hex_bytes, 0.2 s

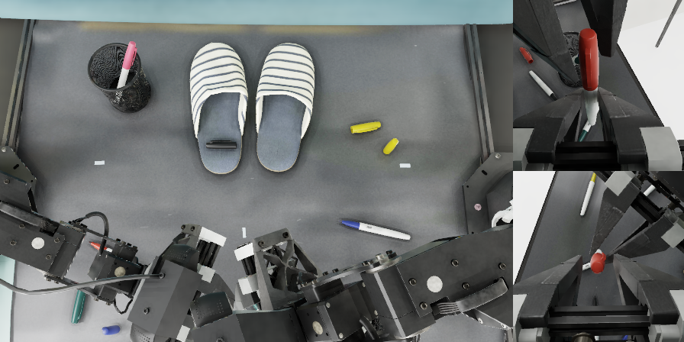R -13 498 -19, -52 84 -12, -35 -8 94, 28. L -26 546 -15, 79 53 -31, -37 0 -93, 10. Camera 784, -1 96 28, 100 1 0

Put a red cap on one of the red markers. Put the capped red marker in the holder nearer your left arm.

7FC8037548008008009437FD80B7FE800800800FFF
